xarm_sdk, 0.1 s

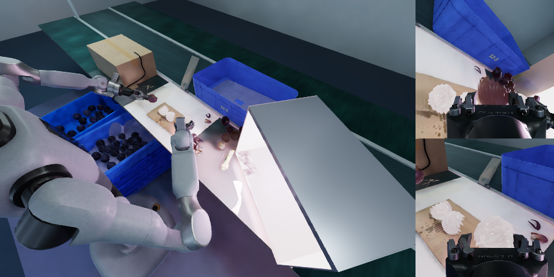R 563 25 130, 62 60 -50, 70 -72 0, 69. L 534 274 181, 60 -72 -34, -26 -59 76, 53. Camera 139 -503 872, 45 37 -81, 65 -76 1
right.set_servo_cartesian([563.1, 24.9, 130.4, -179.6, -59.7, 43.9])
right.set_gripper_position(578)
left.set_servo_cartesian([533.7, 274.0, 180.8, 114.3, -33.0, 26.3])
left.set_gripper_position(443)

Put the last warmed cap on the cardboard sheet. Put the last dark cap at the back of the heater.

right.set_servo_cartesian([569.2, 84.5, 109.2, -179.7, -59.9, 51.2])
right.set_gripper_position(241)
left.set_servo_cartesian([533.7, 274.0, 180.7, 114.4, -33.0, 26.4])
left.set_gripper_position(102)
